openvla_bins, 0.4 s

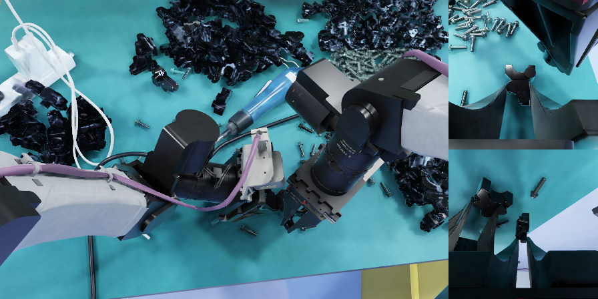R 101 106 513, -17 58 80, 68 66 -33, 11. L 71 81 570, 91 17 38, 2 89 -46, 32. Camera 562, 7 -45 -89

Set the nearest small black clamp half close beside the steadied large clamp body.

140 117 133 135 83 37 0 128 128 128 128 128 128 0
